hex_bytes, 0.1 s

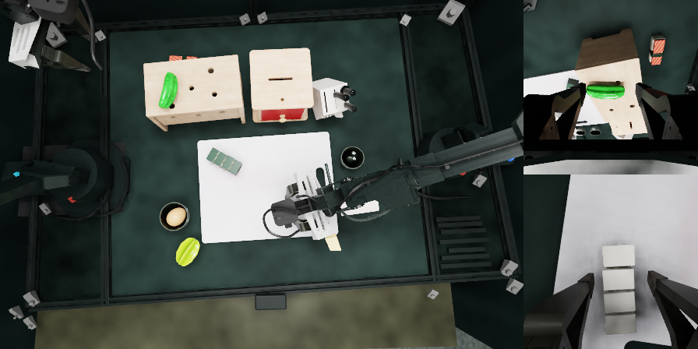R 76 698 13, -43 89 -12, -28 0 96, 55. L -328 489 299, 38 92 -5, 14 -1 99, 54. Camera 734, 0 99 14, 100 0 0

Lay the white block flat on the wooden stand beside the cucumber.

7FB806809800800800000800800800800800800013
